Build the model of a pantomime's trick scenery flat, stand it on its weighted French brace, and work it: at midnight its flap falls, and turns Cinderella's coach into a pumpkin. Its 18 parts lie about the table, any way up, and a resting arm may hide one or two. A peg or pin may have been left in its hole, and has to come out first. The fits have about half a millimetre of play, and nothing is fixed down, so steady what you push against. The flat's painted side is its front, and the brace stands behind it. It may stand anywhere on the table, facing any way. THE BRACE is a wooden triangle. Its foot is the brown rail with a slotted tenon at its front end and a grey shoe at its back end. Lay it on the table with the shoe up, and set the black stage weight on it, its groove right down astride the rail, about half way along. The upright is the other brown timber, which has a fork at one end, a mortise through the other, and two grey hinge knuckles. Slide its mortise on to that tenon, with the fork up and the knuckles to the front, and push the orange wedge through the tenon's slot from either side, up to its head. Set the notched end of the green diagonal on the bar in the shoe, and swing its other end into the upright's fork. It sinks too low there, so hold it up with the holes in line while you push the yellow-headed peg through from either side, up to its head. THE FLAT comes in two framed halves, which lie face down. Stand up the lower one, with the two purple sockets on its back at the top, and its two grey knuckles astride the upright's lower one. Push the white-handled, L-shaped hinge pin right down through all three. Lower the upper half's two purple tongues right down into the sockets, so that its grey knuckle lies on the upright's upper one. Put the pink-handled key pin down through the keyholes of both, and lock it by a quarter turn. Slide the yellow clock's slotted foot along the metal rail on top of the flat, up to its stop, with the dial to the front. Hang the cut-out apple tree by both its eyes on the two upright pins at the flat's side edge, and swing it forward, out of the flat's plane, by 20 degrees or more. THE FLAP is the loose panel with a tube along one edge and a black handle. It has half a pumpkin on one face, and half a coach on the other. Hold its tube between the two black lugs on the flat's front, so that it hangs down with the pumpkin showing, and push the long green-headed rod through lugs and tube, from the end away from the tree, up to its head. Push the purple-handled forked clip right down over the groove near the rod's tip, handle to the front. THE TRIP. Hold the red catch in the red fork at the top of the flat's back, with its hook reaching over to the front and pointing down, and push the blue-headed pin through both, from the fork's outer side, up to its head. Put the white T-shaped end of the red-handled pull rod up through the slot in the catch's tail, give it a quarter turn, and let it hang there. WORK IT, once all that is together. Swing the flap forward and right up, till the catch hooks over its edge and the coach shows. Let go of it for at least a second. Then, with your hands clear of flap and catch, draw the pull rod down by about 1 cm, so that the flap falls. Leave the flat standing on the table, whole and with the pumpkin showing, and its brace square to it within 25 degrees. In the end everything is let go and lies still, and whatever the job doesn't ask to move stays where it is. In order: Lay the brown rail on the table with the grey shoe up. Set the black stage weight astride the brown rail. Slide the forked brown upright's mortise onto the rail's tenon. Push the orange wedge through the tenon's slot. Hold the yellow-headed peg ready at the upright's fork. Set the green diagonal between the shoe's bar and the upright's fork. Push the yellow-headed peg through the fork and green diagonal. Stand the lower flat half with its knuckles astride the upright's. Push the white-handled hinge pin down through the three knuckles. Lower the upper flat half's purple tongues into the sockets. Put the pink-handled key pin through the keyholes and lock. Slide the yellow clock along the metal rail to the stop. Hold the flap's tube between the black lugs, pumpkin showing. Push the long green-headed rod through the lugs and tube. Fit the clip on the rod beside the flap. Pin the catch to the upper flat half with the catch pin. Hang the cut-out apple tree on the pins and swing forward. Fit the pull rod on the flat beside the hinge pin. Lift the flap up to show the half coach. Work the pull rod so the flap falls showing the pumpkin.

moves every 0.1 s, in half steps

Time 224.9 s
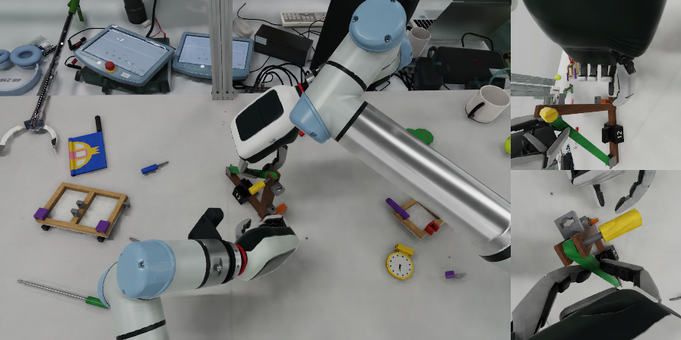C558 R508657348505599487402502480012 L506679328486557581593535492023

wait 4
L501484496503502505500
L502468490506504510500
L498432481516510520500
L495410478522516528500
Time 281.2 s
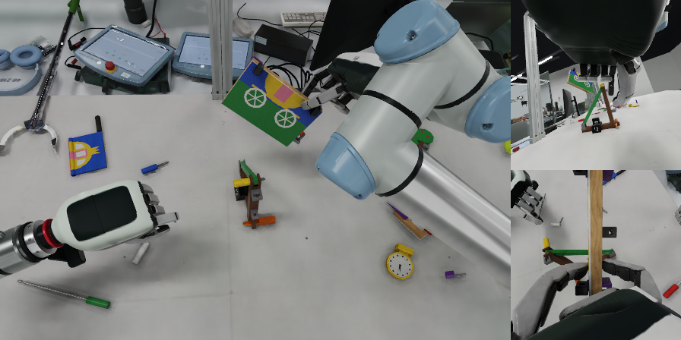C558 R531623373426567494520530593017 L462662319559578522567438540023

R635540467466552496490 L544534479414496489500
R634544463469550493490 L541522483416494489500
R631548454473544486490 L541502491417490487500
R629550447476540480490 L540494495415488485500
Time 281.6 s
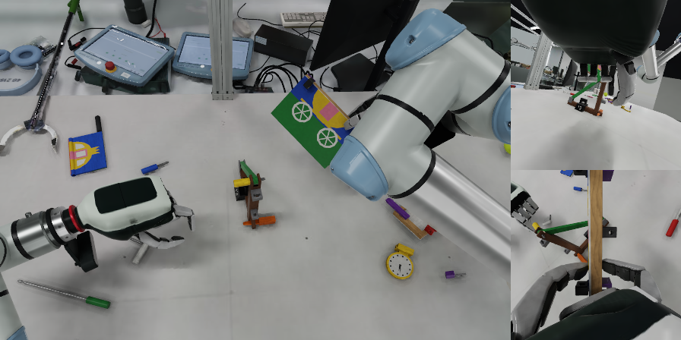C558 R555632366430572503549544575017 L470666316565574483561464571023

R624552434478530472490 L544478506418482483500
R619554427479522466490 L542470512418478481500
R602556412479502458490 L544456524420474480500
R590558403478490452490 L541452534421472478500
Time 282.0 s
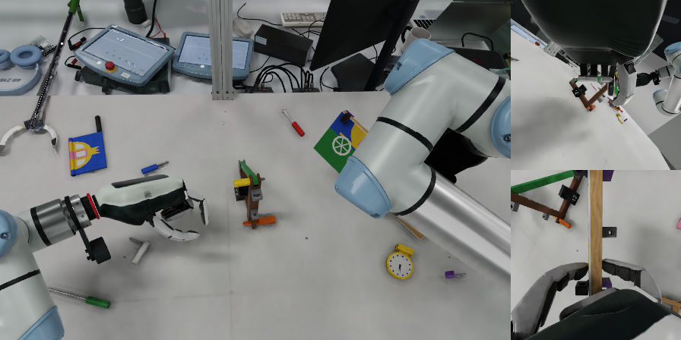C558 R577642351449586499566540564017 L478660318577550459547500588023

R544554395476466452490 L540444550423468476500
R510552394474450451490 L538442558425466477500
R445538408477434464490 L532444565430464476500
R405528423481430475490 L529448570435464477500
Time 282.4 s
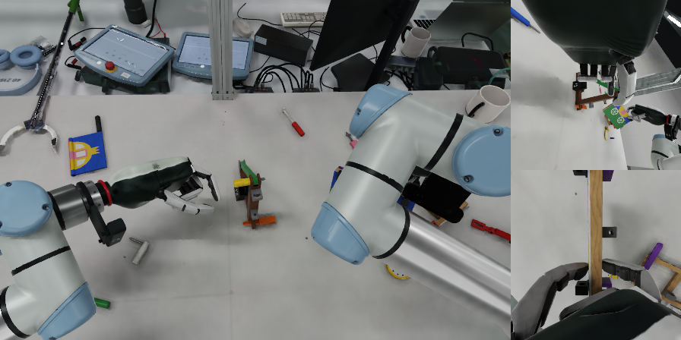C558 R576650333479594474553534578017 L484650328591518462530536588023

R369514444490430491490 L528458568446468477500
R363510452496434499490 L528464566453470481500
R358504468507440506490 L530480558460476485500
R358504474513442507490 L535486555462478487500
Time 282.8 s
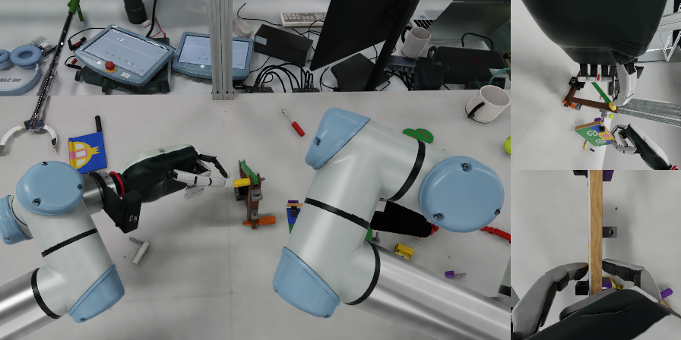C558 R551652325492594467518534592017 L490644340597497477520559578023

R364508485522448511490 L544500549467486491500
R368514493529452515490 L549510544468490495500
R384532498534466522490 L551518538466494496500
R400550498535474526490 L547518535462494495500
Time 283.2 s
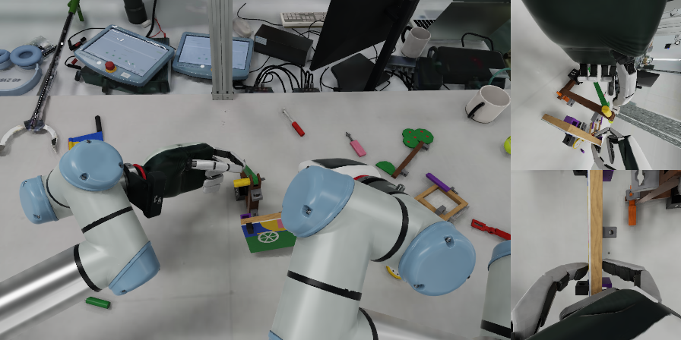C558 R528656324489598483489516598017 L498646348598489485518574565023

R431562495527484527490 L539510527465494492500
R450562493521488523490 L530502523469494491500
R475548492512494517490 L519496515477494493500
R483534492507496514490 L515494514483494494500
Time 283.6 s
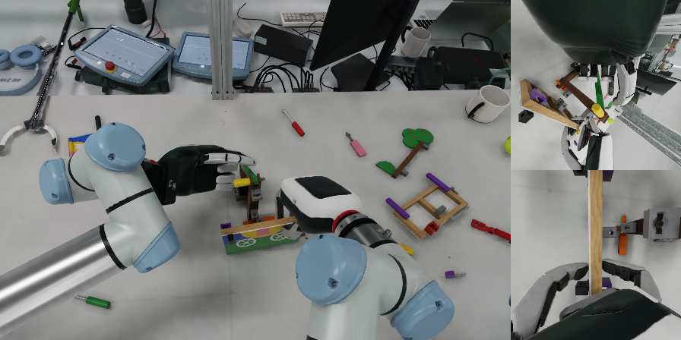C558 R520667323477597494481502598017 L503647352598482491520584551023

R493514494503498507490 L512494509487496495500
R495508497 L512494511487496495500
L510494509489496495500
L508494508491496496500
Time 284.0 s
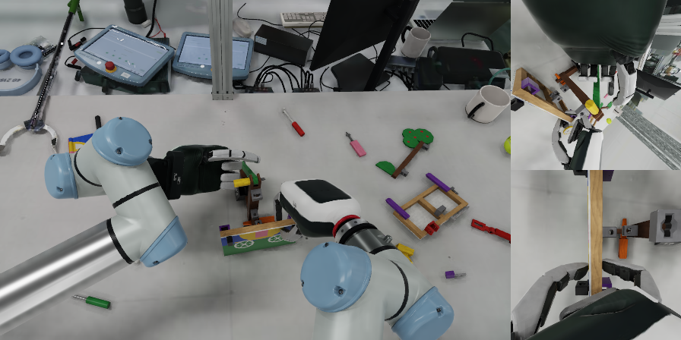C558 R519668323475597494480501598017 L505646353598479495521587545023

L505498503
hold
hold
hold
R497502503502498502490
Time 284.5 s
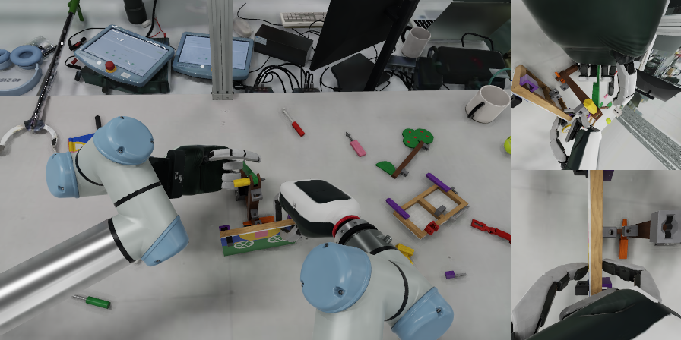C558 R519668322475597494480501598017 L506646353597478496521587544023

R496504507503498505490
R497504512503498505490
R499500514
R500500510
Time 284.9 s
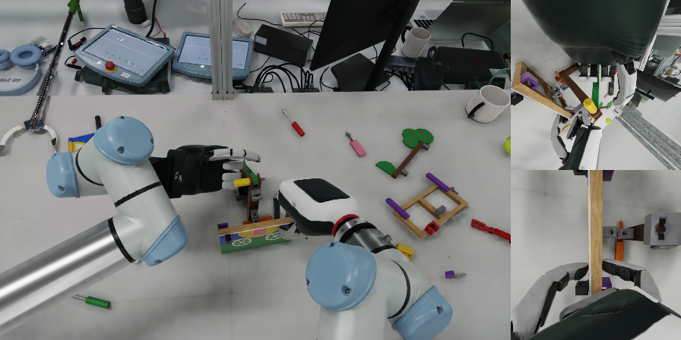C558 R518669324472596496479499598017 L506646354597478496521587544023

R501500504
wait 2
R500498502
R501498504
R501498504502498502490
R501498504
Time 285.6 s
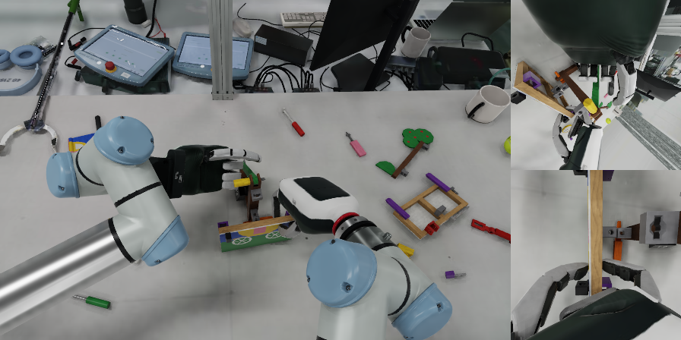C558 R518669325472596496479498598017 L506646354597478496521587544023

R501500504
R501500506
R498500508
R498498508
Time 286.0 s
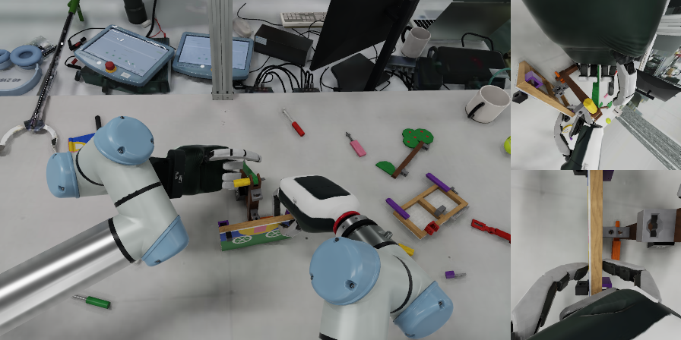C558 R518669326472596496478498598017 L506646353597478496521587544023

R498498510
R498498510
R497500514
R495498513
